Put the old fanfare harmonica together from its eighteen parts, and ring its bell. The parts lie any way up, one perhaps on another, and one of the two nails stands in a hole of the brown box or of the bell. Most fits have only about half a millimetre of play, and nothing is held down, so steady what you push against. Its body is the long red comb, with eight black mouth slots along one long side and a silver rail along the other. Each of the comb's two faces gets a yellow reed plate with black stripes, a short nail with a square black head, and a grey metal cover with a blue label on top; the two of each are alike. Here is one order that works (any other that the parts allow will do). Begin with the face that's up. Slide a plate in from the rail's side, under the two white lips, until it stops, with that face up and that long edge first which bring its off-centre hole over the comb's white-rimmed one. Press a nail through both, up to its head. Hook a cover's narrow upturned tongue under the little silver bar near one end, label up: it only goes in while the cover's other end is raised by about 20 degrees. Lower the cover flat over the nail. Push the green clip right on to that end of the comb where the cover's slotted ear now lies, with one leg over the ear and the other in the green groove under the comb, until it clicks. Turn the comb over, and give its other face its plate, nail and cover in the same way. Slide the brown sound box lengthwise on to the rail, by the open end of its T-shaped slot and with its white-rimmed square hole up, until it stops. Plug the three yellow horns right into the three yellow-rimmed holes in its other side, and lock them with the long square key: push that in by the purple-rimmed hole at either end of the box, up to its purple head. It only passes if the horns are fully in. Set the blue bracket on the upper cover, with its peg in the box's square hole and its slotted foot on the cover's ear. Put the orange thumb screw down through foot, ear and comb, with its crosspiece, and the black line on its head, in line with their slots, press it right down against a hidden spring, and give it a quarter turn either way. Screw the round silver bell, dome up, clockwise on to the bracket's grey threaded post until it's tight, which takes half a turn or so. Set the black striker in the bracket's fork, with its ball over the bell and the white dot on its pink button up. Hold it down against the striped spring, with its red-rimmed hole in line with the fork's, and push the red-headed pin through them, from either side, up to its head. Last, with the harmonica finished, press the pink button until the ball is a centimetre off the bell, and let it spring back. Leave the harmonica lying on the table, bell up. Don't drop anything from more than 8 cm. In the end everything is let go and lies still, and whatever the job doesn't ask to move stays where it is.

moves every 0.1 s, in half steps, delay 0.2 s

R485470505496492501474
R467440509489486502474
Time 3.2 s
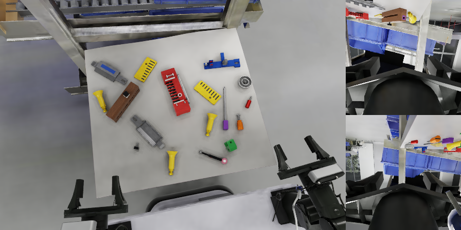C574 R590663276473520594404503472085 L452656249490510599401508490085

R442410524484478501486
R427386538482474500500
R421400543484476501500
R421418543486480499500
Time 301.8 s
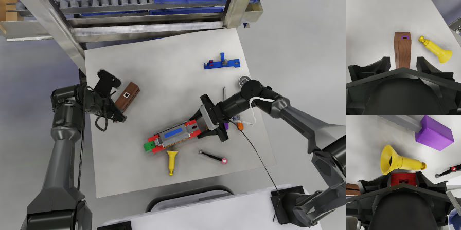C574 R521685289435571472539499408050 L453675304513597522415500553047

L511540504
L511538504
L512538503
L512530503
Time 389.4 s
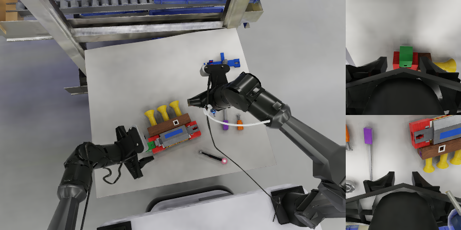C574 R531669307484597520402486487036 L481678271554581523456505590058

R585548506501524478500 L457468493492466507500
R574552506500520480500 L458472495492468507500
R551560509501514484500 L455474492492464509500
R532566513503508488500 L449472491494458509500
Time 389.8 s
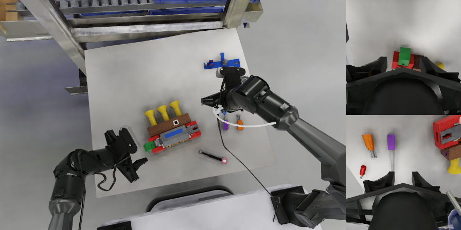C574 R544675307496598520400496501036 L475674268547584526442507581058

R520552510502504492500 L442470492494452511500
R517538508502502492500 L439472489496450509500
R513524505502500492500 L439474489496450509500
R513518505502500492500 L439476489498448510500
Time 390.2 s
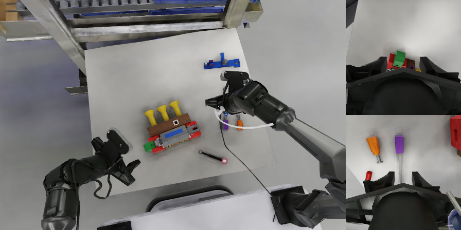C574 R546680308498598521400497504036 L468670265536588531426507567058

R514516503500500492500 L439480487498448510500
R514518503500500492500 L437480489500448508500
R512514501499500494500 L437480489502448509500
R508510500 L439480489504448509500
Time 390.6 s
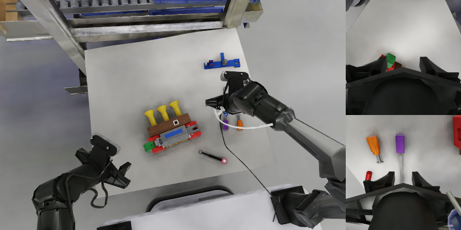C574 R547681308499598522400498504036 L461666261524590536411506545058

R504504501 L439480489506446509500
L437478489507446508500
L435478490509446508500
L435476490510448508500
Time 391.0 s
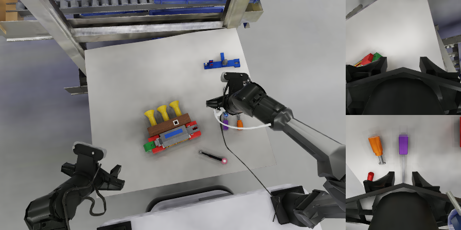C574 R548683308501598521400500504036 L454663256511590541402503520058

L437476491512448509500
L435474490514450509500
L449480499512464509500
L451480502512468509500
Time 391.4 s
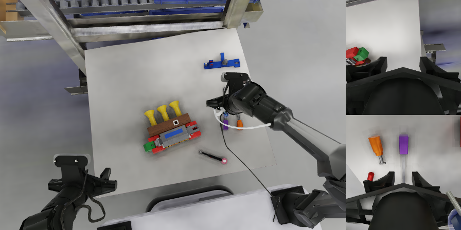C574 R548683308501598521400500504036 L448659252499589545400502494058

L451480502512468511500
L451480502512468511500
L458484507512476511500
L461484510512480511500
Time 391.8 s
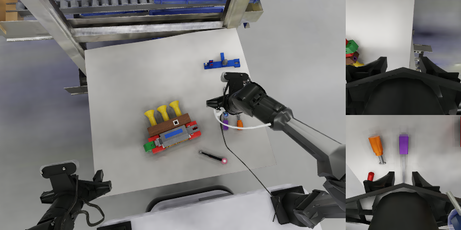C574 R548683308501598521400500504036 L444658249491588547403502478058

L461484510512482511500
L459480512512480511500
L457480511512480511500
L457480511512480511500
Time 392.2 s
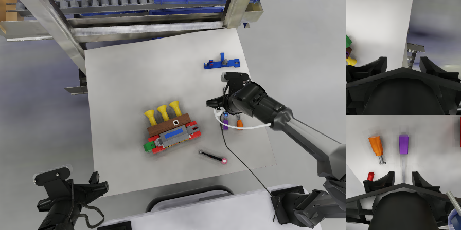C574 R548683308501598521400500504036 L442657248487587548405502469058

L459480512512482511500
L465484513510488512500
L468486516508492512500
L470486518508496512500
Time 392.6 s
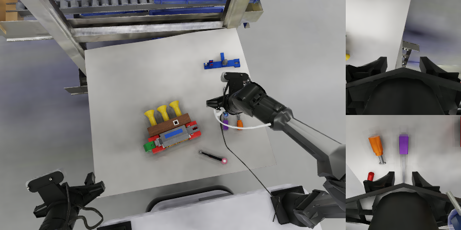C574 R548683308501598521400500504036 L440655246483585549408503462058

L471488520508496512500
L471488520508498512500
L473488521508498512500
L475488519506498509500
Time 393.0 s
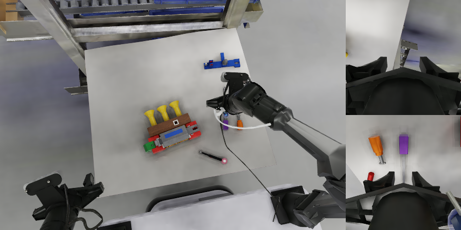C574 R548683308501598521400500504036 L439655246481585549408503460058

L482490517505498507500
L489492512
L494492509
L499494506
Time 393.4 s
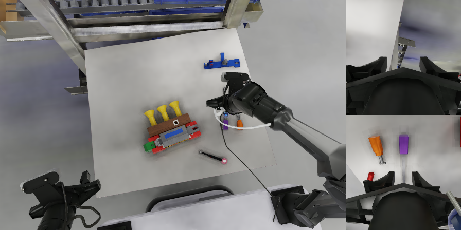C574 R548683308501598521400500504036 L437655248478583551409500460058

L501494504
L502496502
hold
hold
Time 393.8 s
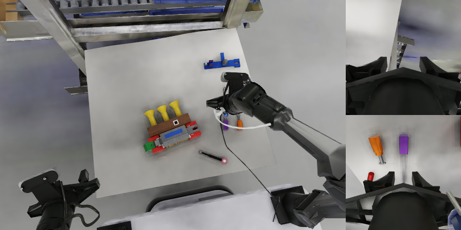C574 R548683308501598521400500504036 L436654248477583551409500459058

hold
R496508499500498498484
R494516499500498498484
R492520498500498498491
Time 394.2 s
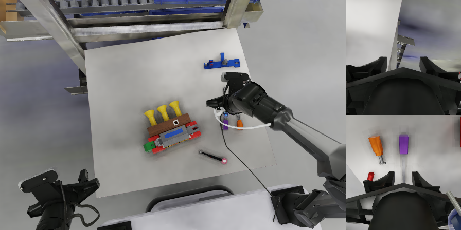C574 R548683308501598521400500504029 L436654248477583551409500459058

R495516497
R498518498
R502518498
R502522500
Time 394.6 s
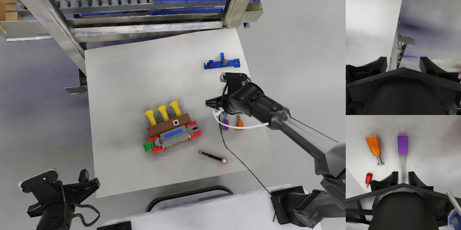C574 R548685309501598522400500504021 L436654248477583551409500459058

R502520498
R502514498
R502508498
R502506498
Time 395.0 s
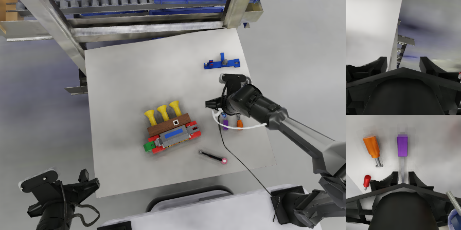C574 R548687309501598521400501504021 L436654248477583551409500459058

R502506498
R502506498
R502506498
R500504498
hold
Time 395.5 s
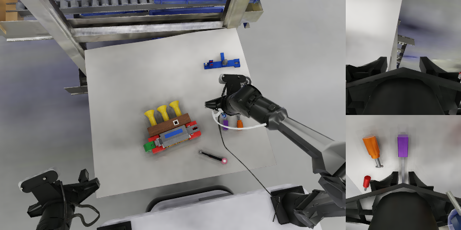C574 R548687309502598522400501503021 L436654248477583551409500459058

hold
hold
R498500498500502502480
R498500500500502502480
R500500500500500500493
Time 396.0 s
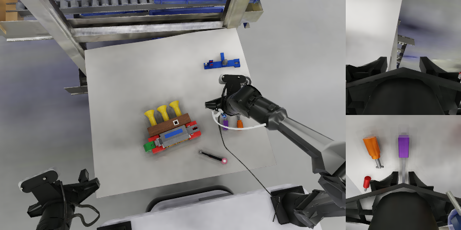C574 R548688309502598522400501503008 L436654248477583551409500459058

hold
hold
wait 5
R497474497502500502496 L526508514498510489470
R493448494 L552516525496520481470
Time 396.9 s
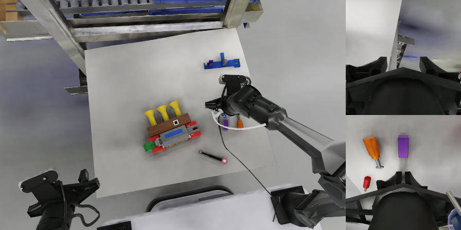C574 R548688309502598522400501504005 L436654248477583551409500459058

R493444494 L556516526496520479483
R472432486507502514496 L566516528497524477500
R452432475511502523496 L574516528498526473500
R448438475511502525496 L572514528497524475500
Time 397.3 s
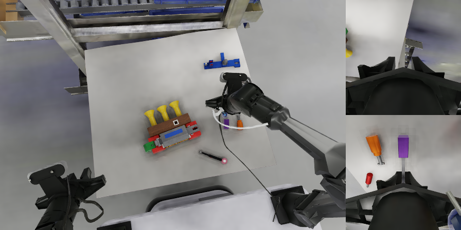C574 R547682309501597523400500504005 L443656252489585551406507467029

R441442471512502529496 L578512527498524471500
R437444468513502534496 L586510527496526469500
R445452472512502529496 L577508523498522471500
R441450469511502533496 L583504522498522469500
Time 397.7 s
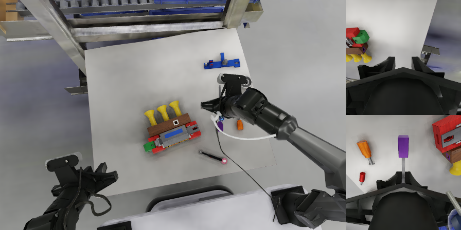C574 R539675304489595528401487504005 L454659256507587549404519480029

R438448466511502535496 L590502519499524467500
R443452469509502533496 L583500516498522469500
R441450469509502535496 L587496514499522467500
R440446465508502539496 L595494514498522463500
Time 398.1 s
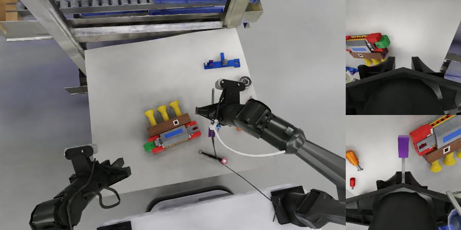C574 R531669298476592533404474504005 L465661260524586544406532490029

R447450468509500537496 L588490511499520465500
R446446466506500538496 L592486507498520463500
R444444464506500538496 L599484507498522461500
R449448469505502536496 L591482505498520463500
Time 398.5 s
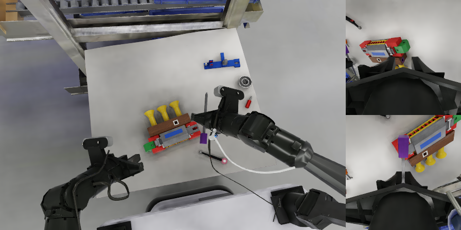C574 R525664292464587535408460505005 L476662263540582540410544499029

R461458483504502528496 L595478504497520458500
R472468496506500520496 L602474501495520456500
R481474504505500515496 L595472498497518458500
R483476504505500513496 L595468496497516458500
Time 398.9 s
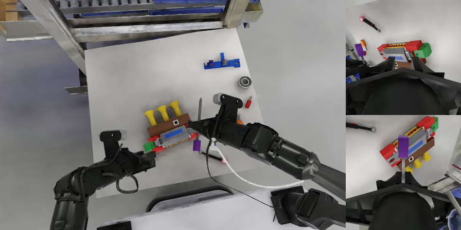C574 R521661287456582535413451505006 L488662266556576533419558506029

R483474504505500513496 L589464494497514458500
R483474504506500511496 L585462494497514458500
R485478505504498509496 L573462491498514463500
R489486504503500507496 L566460489497512467500
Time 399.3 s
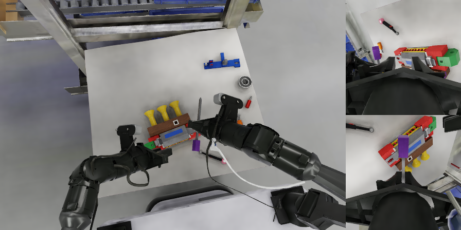C574 R520659287454581536414448505006 L500662268569566528429570510029

R491488502 L558460488496510469500
R493490503 L552458487498508471500
R498494502 L547458483498508471500
R500496502 L543458483500508473500
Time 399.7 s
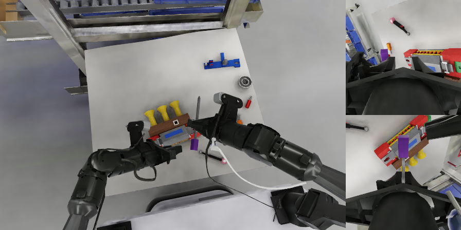C574 R519658288452579537416447505006 L506662270574562526434574510029

L541458482500510473500
L541458482498510473500
L541456480498510473500
L535456479499508475500
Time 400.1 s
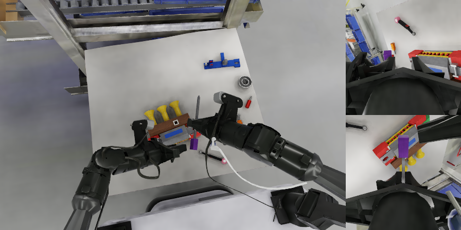C574 R519658288451579537416446505006 L508662271577559525437577510029

L530454476501508478500
L525456477500508480500
L524458474500508480500
L524456474500508480500
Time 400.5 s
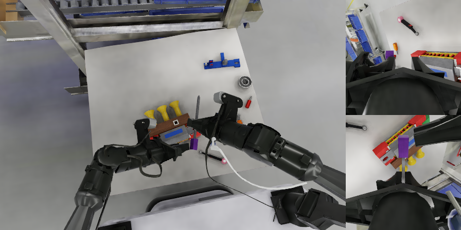C574 R519658288451579537416446505006 L510662271578558525439578510029

L524458474498508479500
L521462476498508481500
L517470477499508485500
L510482482498506491500
